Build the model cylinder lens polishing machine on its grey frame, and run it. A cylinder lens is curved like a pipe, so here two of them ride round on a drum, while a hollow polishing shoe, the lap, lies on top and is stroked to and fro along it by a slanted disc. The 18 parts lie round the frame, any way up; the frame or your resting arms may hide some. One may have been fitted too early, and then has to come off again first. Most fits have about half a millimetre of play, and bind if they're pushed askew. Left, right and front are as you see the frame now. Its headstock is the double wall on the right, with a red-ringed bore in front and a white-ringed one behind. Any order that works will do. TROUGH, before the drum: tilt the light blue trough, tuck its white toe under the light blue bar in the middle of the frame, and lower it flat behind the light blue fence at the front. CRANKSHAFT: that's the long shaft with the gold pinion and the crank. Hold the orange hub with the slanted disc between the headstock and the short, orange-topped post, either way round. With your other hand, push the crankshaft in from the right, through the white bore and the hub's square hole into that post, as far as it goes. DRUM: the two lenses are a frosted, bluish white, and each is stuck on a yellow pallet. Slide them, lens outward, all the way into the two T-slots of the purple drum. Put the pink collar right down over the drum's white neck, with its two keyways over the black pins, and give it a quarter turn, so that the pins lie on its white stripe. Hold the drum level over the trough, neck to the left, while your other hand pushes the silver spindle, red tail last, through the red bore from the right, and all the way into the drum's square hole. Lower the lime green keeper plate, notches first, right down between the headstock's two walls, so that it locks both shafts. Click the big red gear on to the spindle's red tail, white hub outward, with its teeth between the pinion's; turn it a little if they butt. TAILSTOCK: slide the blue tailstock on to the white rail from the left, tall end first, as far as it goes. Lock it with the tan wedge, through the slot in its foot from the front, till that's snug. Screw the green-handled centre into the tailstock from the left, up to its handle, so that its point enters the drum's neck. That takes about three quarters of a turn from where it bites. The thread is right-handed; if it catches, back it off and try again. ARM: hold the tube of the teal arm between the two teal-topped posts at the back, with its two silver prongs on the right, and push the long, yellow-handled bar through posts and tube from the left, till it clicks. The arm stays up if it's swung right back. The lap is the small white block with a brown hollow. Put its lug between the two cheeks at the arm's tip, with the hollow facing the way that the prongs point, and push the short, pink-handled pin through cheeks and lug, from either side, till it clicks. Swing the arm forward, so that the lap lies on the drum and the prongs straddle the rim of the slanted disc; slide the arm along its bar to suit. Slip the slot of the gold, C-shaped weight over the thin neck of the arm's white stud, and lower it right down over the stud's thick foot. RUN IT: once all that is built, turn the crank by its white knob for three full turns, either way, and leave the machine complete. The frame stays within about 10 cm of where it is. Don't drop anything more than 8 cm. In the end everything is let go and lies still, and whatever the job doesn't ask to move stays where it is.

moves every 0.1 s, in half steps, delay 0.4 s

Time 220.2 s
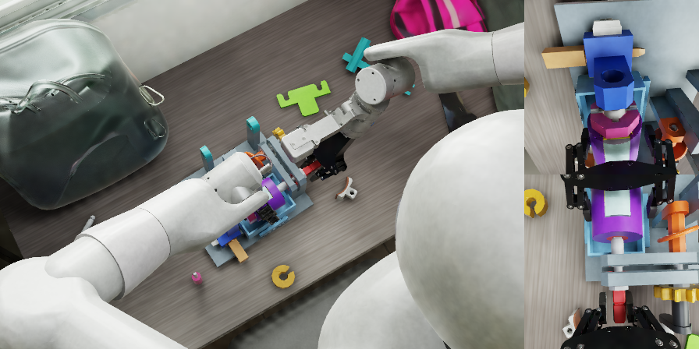C572 R523789348460587473443499582022e617687357 L499790335517597519444494583068e443683274

L498502496
hold
hold
hold
hold
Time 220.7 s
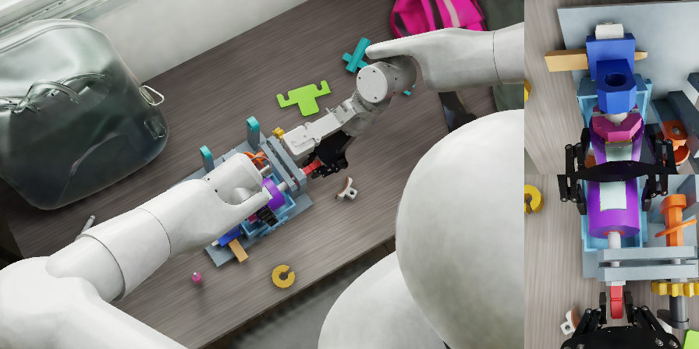C572 R524790349460588474444499583022e617686357 L498790334517597518444495583068e442683274

R509480505500500500527 L496478495
R518460513500500500527 L492454493
R518458520505494499518 L479440488499494502500
R513466521511488497500 L468438479496488502500
R506478513508488498500 L471454483496490502500
R504486514508486498500 L465462480496488502500
R504490516509482496500 L455466469494484503500
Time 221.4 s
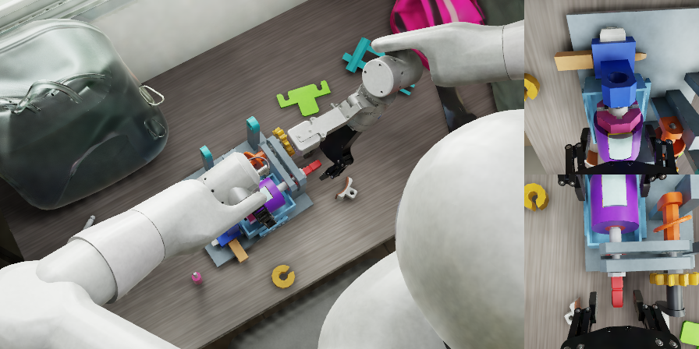C572 R527784351461589475442498582047e619684357 L496784331516597516443496582068e440680271

R502490520512480495500 L446464466494482506500e479458465
R500492516508486498500 L464472479497488505500e487460483
R499494513508486498500 L458476477497490505500
R501498519512482495500 L450478466494486503500
R498496520512478495500 L442476461493482505500
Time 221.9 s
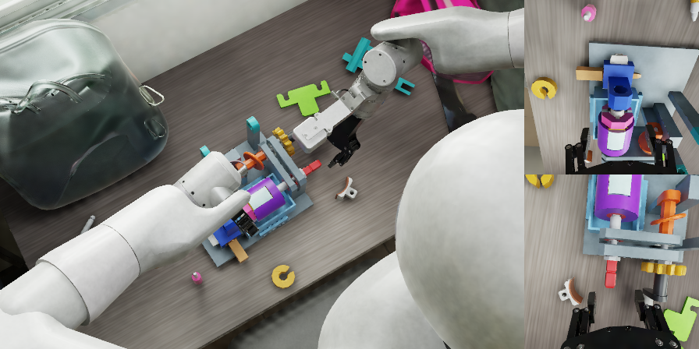C572 R529781356468592478431493572047e619679358 L486774323511599512432499574068e434674263

R496496514508484498500 L461482475495488504500e493464480
R497498517508486498500 L460482474495488504500e494458483
R501502519509482496500 L446478469494486506500
R499502522512480495500 L439478462493482505500
R496500514509486496500 L461484472496488502500
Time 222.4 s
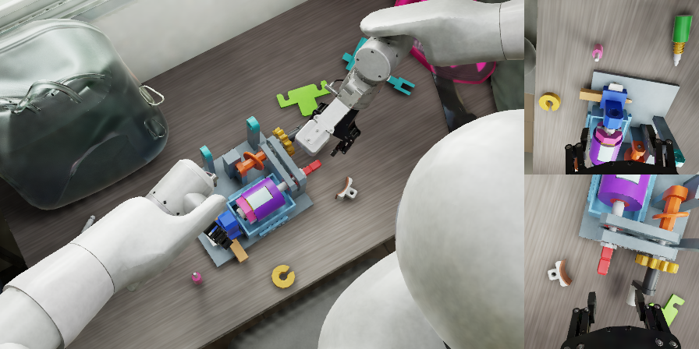C572 R529780360473595482421489561047e615677360 L475770315506600507424500565068e431666254

R495502516509484496500 L461484472495488504500e499466478
R498506524513476494500 L451482465493484505500e500460477
R497504521512480495500 L448480474494486506500
R495506525515476495500e480502502 L475490488498494503500
R496510530517470494500 L493496500
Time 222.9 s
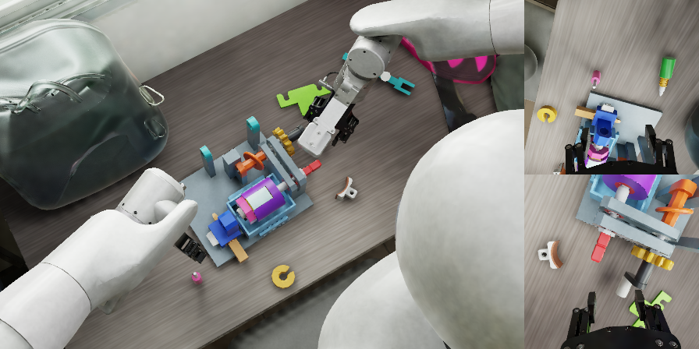C572 R529781364479597487413487547047e611675361 L463766307503600502417501556068e430660248

R493514528517468494500
R494516529518468492500 Le503486506
R492516530521468492500 Le503484506
R490518529520468493500
R492520525518468492500
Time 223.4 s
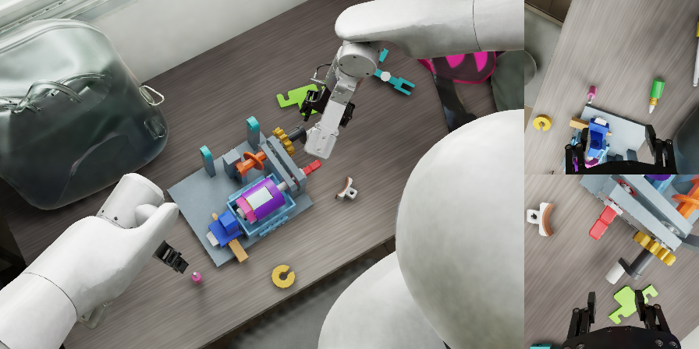C572 R528783372486599497404487523047e606675362 L457763303500600499414500550068e429655245

R494522526518468492500
R492522521517470494500
R494520518515474495500
R497516512512478495500
R499510506506488497500
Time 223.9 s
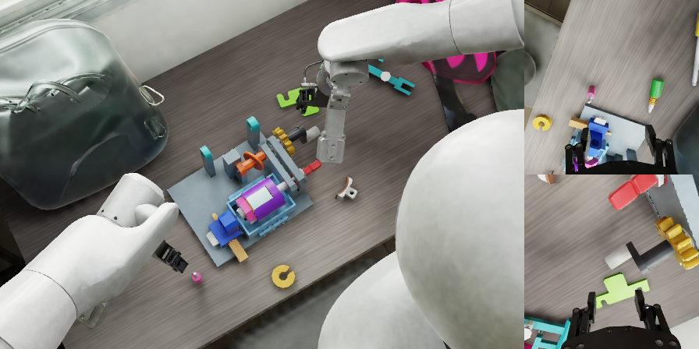C572 R527788380491599513401492492047e598674363 L457763303500600499414500551068e430654245

R498508503504494498500
R497510505504492498500
R498514503505490496500
R500516504506490497500
R498514503505490499500
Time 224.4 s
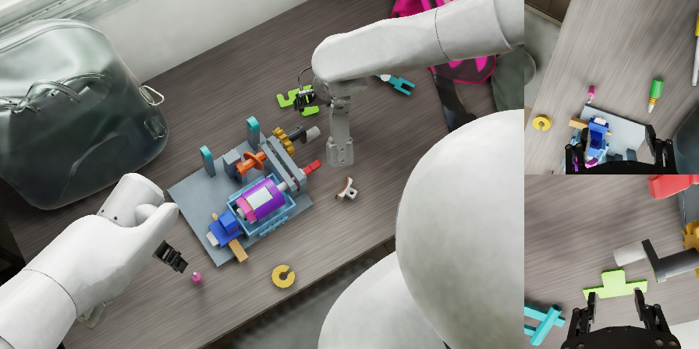C572 R526791383492597521403497477047e594675362 L457763303500600500414500551068e430654245

R501512503503494499500
R500506500
R502504497
R500502496
R499502497
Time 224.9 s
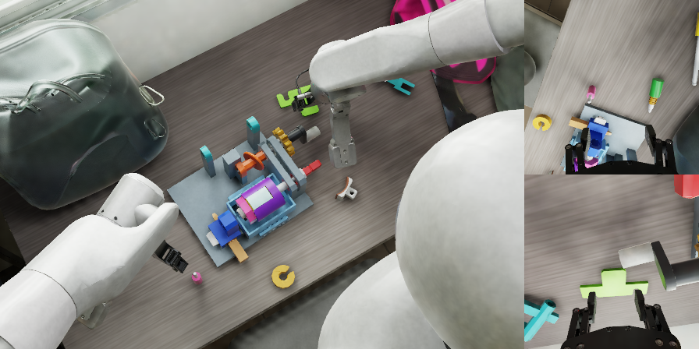C572 R526793385491596525405499469047e592676362 L457763303500600500414500551068e430654246

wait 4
R500518504
R498530508
R499534506
R499522502
R499518502
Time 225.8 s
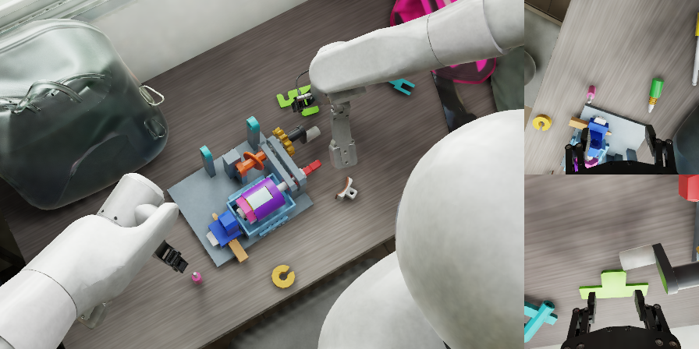C572 R526795385491597525405499469047e591677362 L457763303500600500414500551068e430654246

R498516503
R498516503
R499514502
R499514502
R501514503
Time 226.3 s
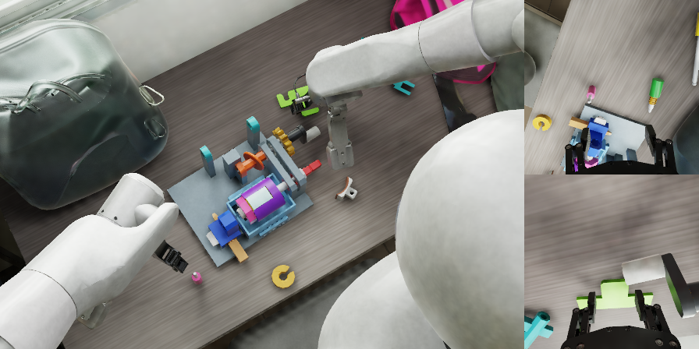C572 R525801386491597525405499469047e588681361 L457763303500600500414500551068e430654246

R500514504
R499508502
hold
hold
hold
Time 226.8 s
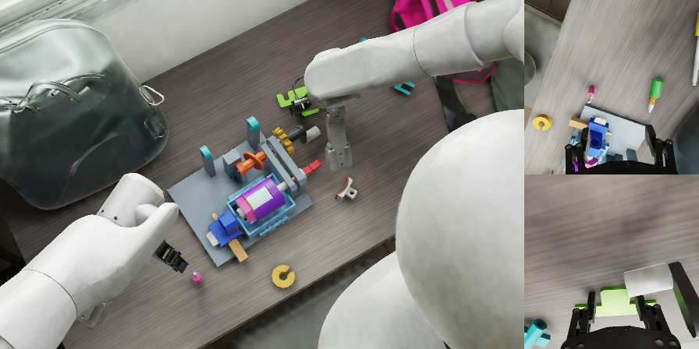C572 R525804387491597524405499469047e587682360 L457763303500600500414500551068e430654246

R500500500498500499460
R500500500498500499460
R499500502500500500464
R500500500500500500466
R500500500500500500466
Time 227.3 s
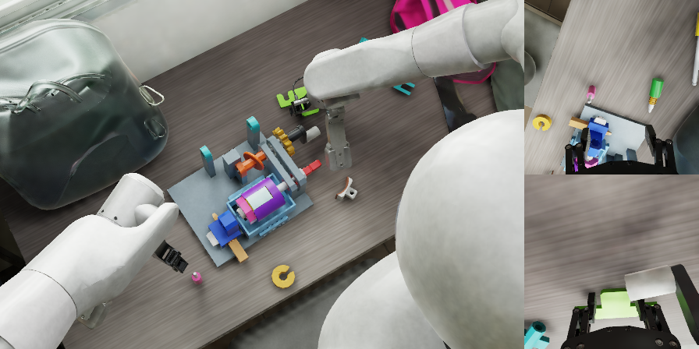C572 R525804387492597524405500469036e587683360 L457763303500600500414500551068e430654246

R500500500500500500466
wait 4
R500472500
R500444500
R497434505490508506490
R495440504478516510490
R499444506472520512490
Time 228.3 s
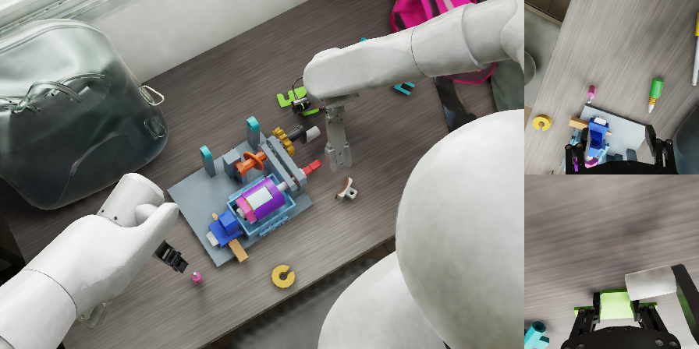C572 R525803386492597524405500468035e588682360 L457763303500600500414500551068e430654246

R499446506471522511490
R499448506471522511490
R496448502471522511490
R497448501471522511490
R496450500472520512490
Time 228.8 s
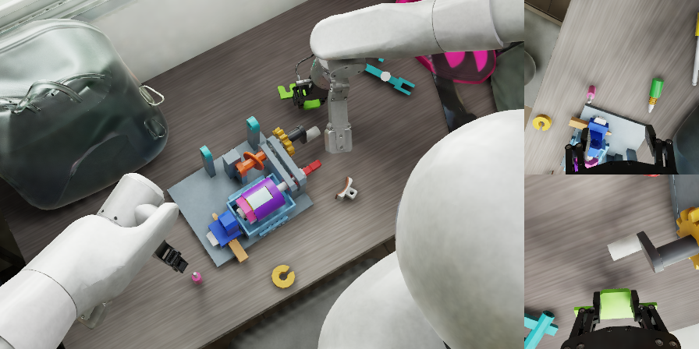C572 R525789385487599505402489482035e594675362 L457763303500600500414500551068e430654246

R496452495472520512490
R495452493470522512490
R493454489470522512490
R495458485471520511490
R493462477469520510490
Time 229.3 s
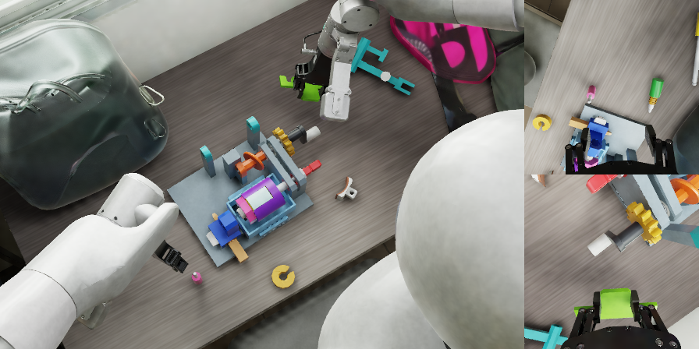C572 R523777382477595481403477505035e600673363 L457763303500600500414500551068e430654246

R491464476469520510490e524516495
R491468472471520511490e526520495
R489472468470522512490
R490480462468522511490
R487484460469520510490
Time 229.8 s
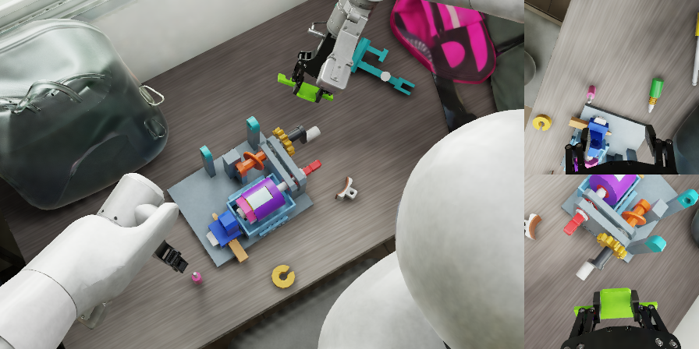C572 R521766376463584461408473529035e605674362 L457763303500600500414500551068e430654246

R489492456469520510490
R487496455468520511490
R489506456468520511490
R486510457469520510490
R486516457469520510490
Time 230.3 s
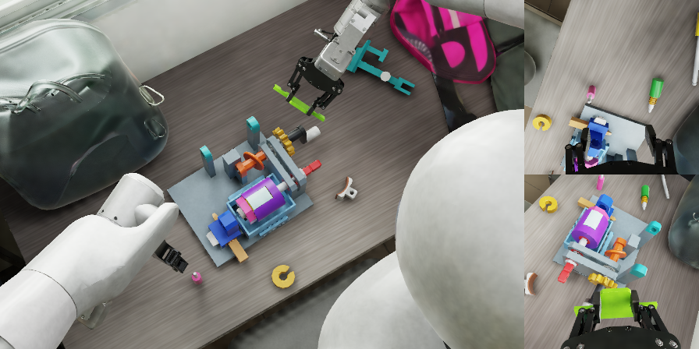C572 R516760367446566448419475553035e610679360 L457763303500600500414500551068e430654246

R488520458469520510490
R495516474480512507490
R497518482483510506490
R492516486482512508490
R495522481483510506490
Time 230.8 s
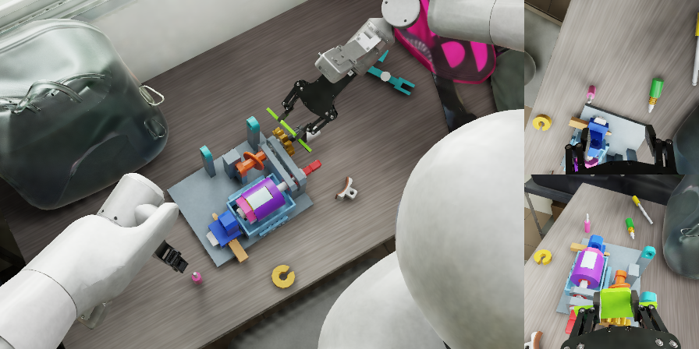C572 R512762356431545444432486572035e613687358 L457763303500600500414500551068e430654246

R495516488488508505490
R497512494489506503490
R497512498489506503490
R498514496491506504490
R499514495491506504490
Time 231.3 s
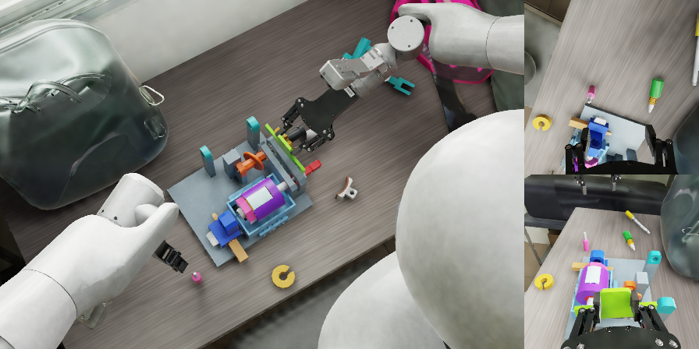C572 R511766352424534444439493579035e613693355 L457763303500600500414500551068e430654246

R499512495491506504490
R498510496494504503490
R498504499
hold
hold
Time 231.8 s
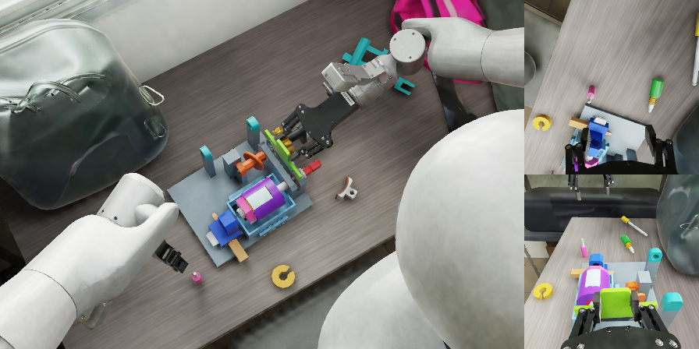C572 R511769351420527446444499583035e612697353 L457763303500600500414500551068e430654246

hold
R501510503501502498490
R502520501
R503518499
R502516497
R501516498
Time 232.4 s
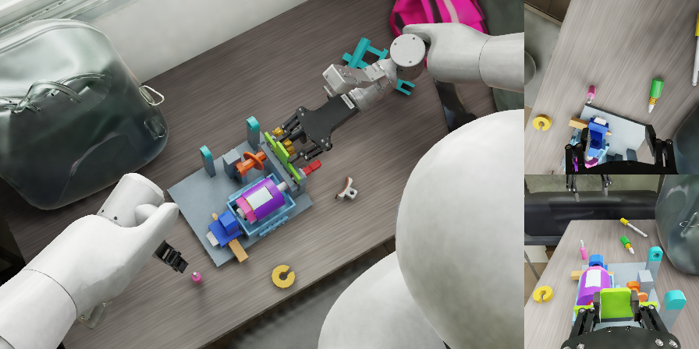C572 R510770351420526447445499583035e611699352 L457763303500600500414500551068e430654246

R501518498
R503518499
R503510499
R502508501
R502508501
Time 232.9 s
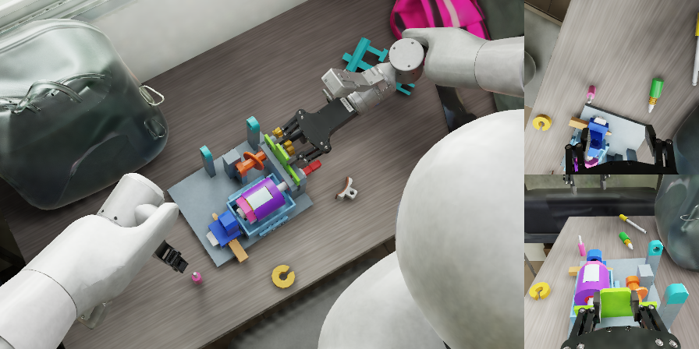C572 R510775351420526447445499583035e610701352 L457763303500600500414500551068e430654246

R502508501
R502508501
R502506501
hold
hold
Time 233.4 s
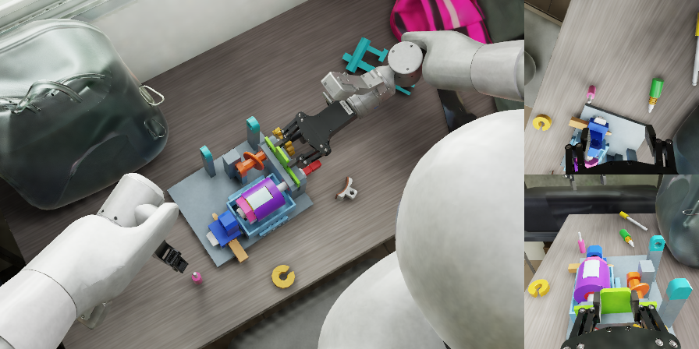C572 R511776351420527447445499583035e608702351 L457763303500600500414500551068e430654246

hold
R502506501
R502512501
R502514501
R500514500
R500512500
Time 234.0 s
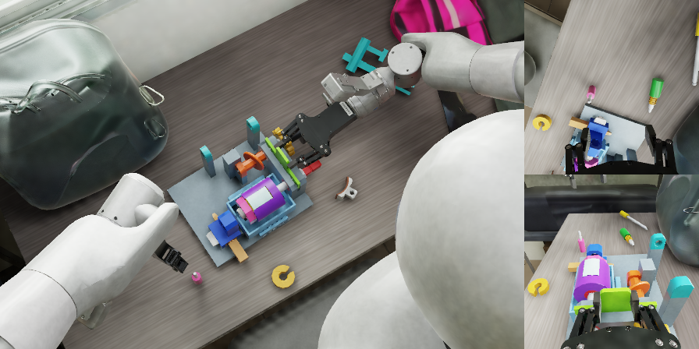C572 R511777351420526447445499583035e608703351 L457763303500600500414500551068e430654246

R500508500
R500504500
hold
hold
hold
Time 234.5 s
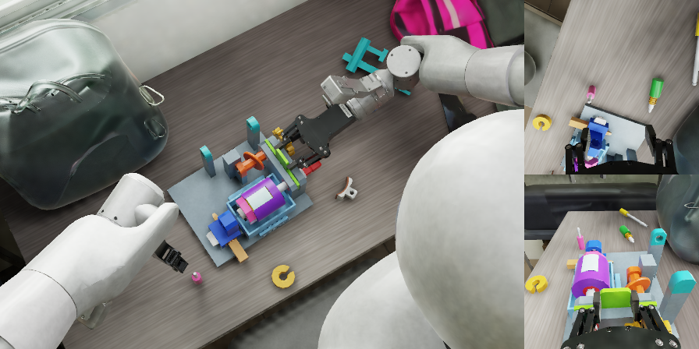C572 R511779351419526447445499583035e606705350 L457763303500600500414500551068e430654246

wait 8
R500502500500500500514
R500500500500500500509
R500500500500500500508
hold
hold
hold
R519492511
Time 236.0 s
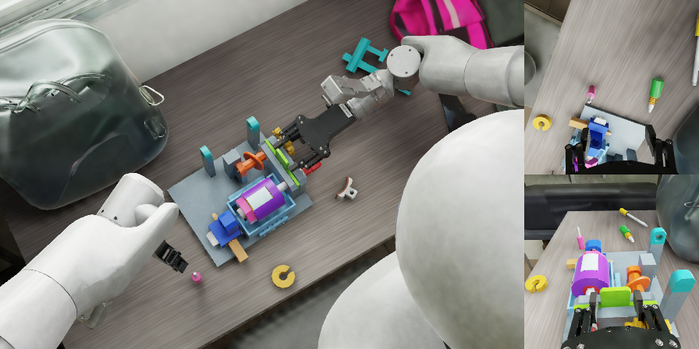C572 R511780351419526447445499583044e607704350 L457763303500600500414500551068e430654246

R537484524
R549486531509498493500
R550490525518496490500
R557494517526492483500
R563496511529490478500
R561492510531490479500
R562492509533490480500
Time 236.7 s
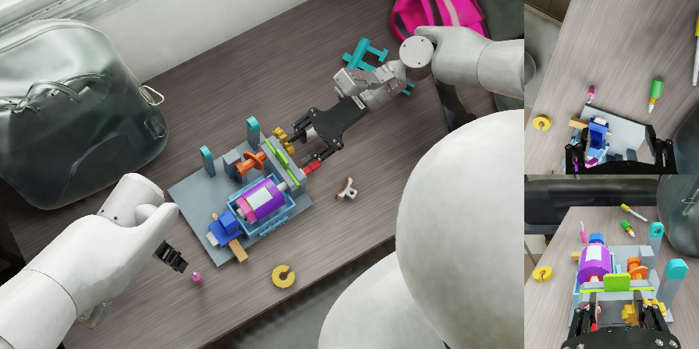C572 R519778355422532447443497582044e612699351 L457763303500600500414500551068e430654246

R563494507531490479500
R562496504530490480500
R561496503532490481500
R562498501531490479500
R563498500531490479500
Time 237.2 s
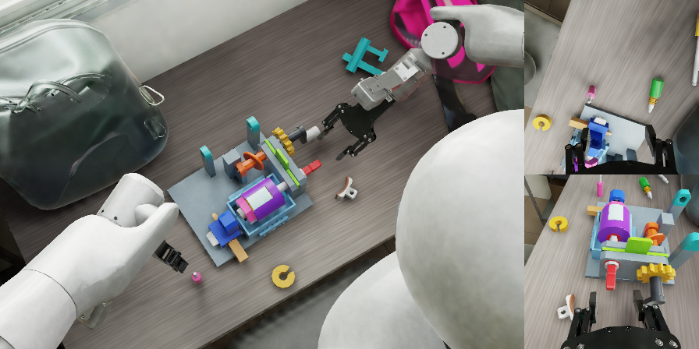C572 R535779356437561453434488574044e626685353 L457763303500600500414500551068e430654246

R561498499530490480500
R560498496530490480500
R559500498531490479500
R560502496531490479500
R561502494530490480500e537490468
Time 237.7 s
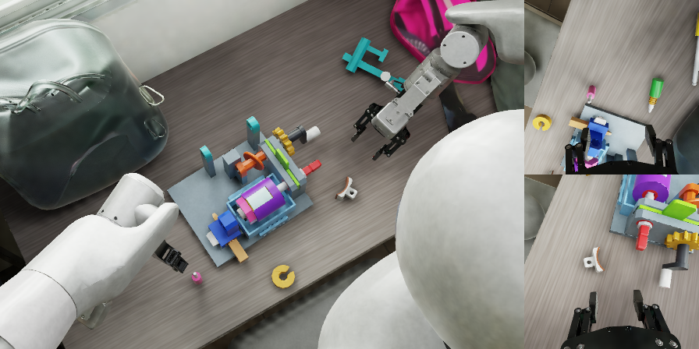C572 R552780357455583468424483562044e638675349 L457763303500600500414500551068e430654246

R562504492530490480500e534492469
R563508488529492478500
R564510486528490477500
R561508487528490479500
R562512490528490479500
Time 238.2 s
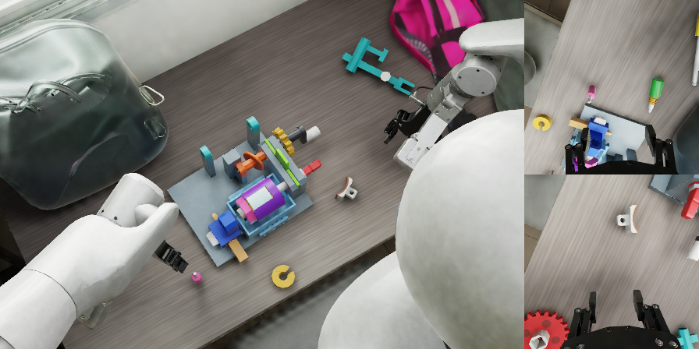C572 R569782357476597495414482548044e647671342 L457763303500600500414500551068e430654246

R564514486528490477500
R563516488528490477500
R559518486527490478500
R538514487514494487500
R530514485511496490500
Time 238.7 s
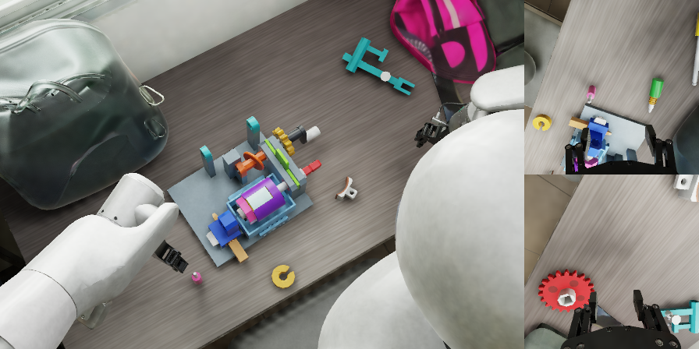C572 R583784357494598519408487536044e651670339 L457763303500600500414500551068e430654246

R533512499517494487500
R534516490513494486500
R523512493508496491500
R518512497507496492500
R516514500509496493500
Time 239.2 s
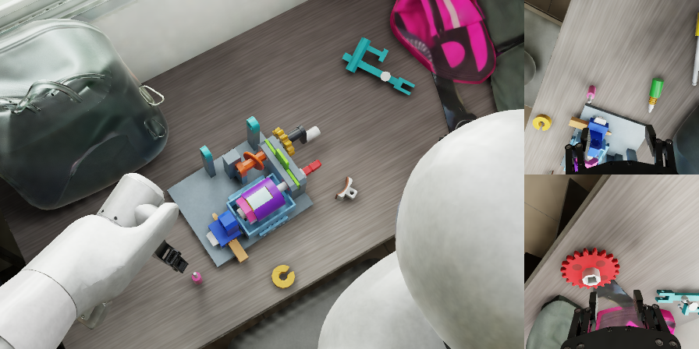C572 R594787357505593538404494529044e650672339 L457763303500600500414500551068e430654246

R514514499506498494500
R513512498503498495500
R511510502505498496500e498514499
R513510501506498494500e498516499
R513512498506500494500
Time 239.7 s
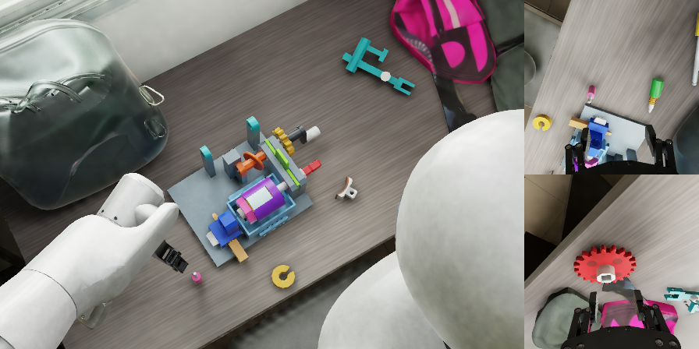C572 R599790357510589545403497526044e648674341 L457763303500600500414500551068e430654246

R506508497
R501504498
hold
hold
hold
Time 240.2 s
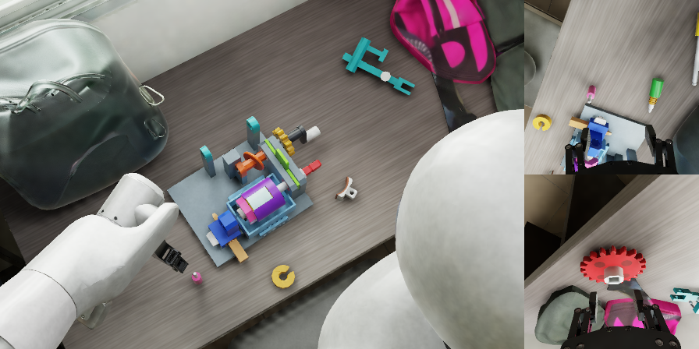C572 R600792358512586549403500524044e647677342 L457763303500600500414500551068e430654246

hold
R503516506498500499495
R504528514498500499495
R502528517
R498518511
R499514509
R499516509
R499514509
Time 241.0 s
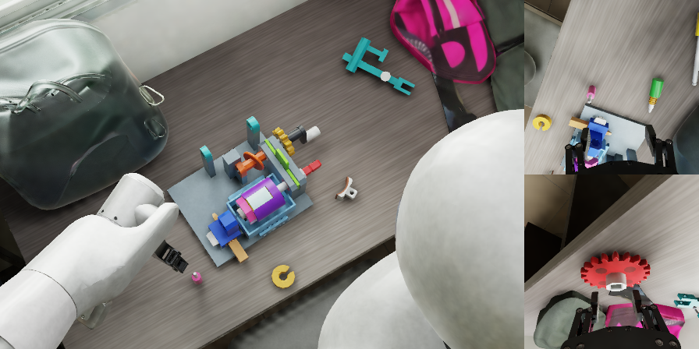C572 R602796360513587548403501525040e645679343 L457763303500600500414500551068e430654246

R499512506
R499512506
R499512506
R499512506
R497508505
